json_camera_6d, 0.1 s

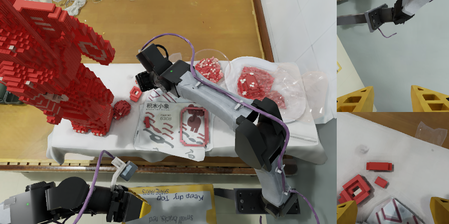R -60 -128 738, -30 -19 94, 89 -40 21, 69. L -60 233 502, 93 25 26, 31 -17 -94, 35. Camera 747, 0 -33 -94
{"right": {"position": [-0.060, -0.128, 0.738], "rotation": [-0.337, -0.897, -0.286, 0.893, -0.400, 0.205], "gripper": 0.069}, "left": {"position": [-0.060, 0.233, 0.502], "rotation": [0.191, -0.952, 0.238, 0.306, -0.172, -0.936], "gripper": 0.035}}

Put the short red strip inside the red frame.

{"right": {"position": [-0.099, -0.148, 0.772], "rotation": [-0.219, -0.903, -0.369, 0.925, -0.312, 0.216], "gripper": 0.070}, "left": {"position": [-0.060, 0.233, 0.502], "rotation": [0.190, -0.953, 0.237, 0.307, -0.172, -0.936], "gripper": 0.036}}
